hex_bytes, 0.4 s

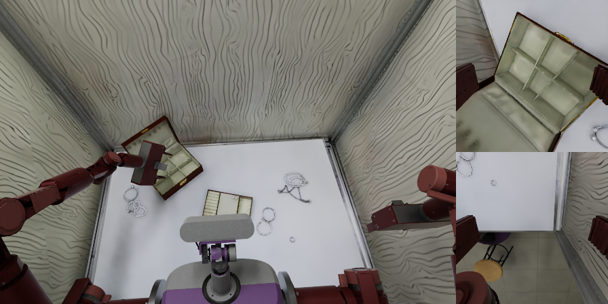R 454 731 158, -1 100 2, 100 1 5, 92. L -271 941 458, 31 89 35, -28 43 -86, 92. Camera 1142, -1 87 49, 100 1 0

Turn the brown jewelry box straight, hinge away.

8008008008008008000008B47F9AAB52A84FAE6000
